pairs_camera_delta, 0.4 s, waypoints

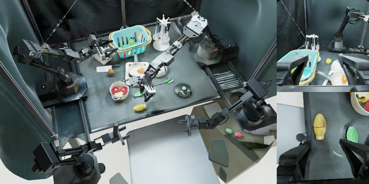R 31 27 1333, -27 72 64, -32 -69 65, 59. L -145 -279 1356, 89 -38 23, 45 73 -52, 68. Camera 1212, 0 -55 -83

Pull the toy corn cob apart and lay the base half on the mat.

R: position x=+1 y=+13 z=-5 rotation rx=+2.3 ry=+2.0 rz=-0.1 grip=-2 | L: position x=+0 y=+0 z=+0 rotation rx=-0.1 ry=+0.1 rz=-0.1
